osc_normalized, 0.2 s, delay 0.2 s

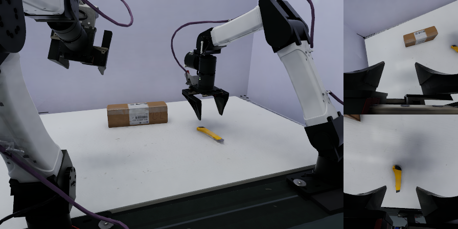R 369 -160 71, 12 -1 -99, 17 -98 3, 87. L 360 239 259, 88 -19 -44, -29 -95 -16, 95. Camera -358 205 355, 90 -28 -34, -30 -96 0

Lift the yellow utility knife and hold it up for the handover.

[0.005, 0.005, -0.043, 0.001, 0.033, 0.001, -0.67, 0.000, 0.000, 0.000, 0.000, 0.000, 0.000, -0.99]
